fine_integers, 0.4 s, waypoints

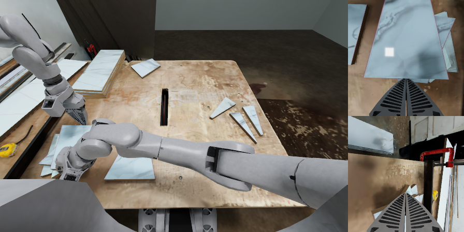R 86 450 90, 1 71 -71, -1 71 71, 0. L 316 459 98, -1 1 -100, -1 100 1, 0. Base. Head 0 48. Camera -107 24 635, 66 0 -75, 0 -100 0
8639,44955,9040,-97,28935,12029,0,31560,45866,9781,81,-31277,-91,0,0,0,0,0,8461

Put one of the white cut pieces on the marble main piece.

8842,47174,9188,-7,28882,12034,0,31010,47987,9685,17,-31055,-68,0,0,0,-66,0,8445
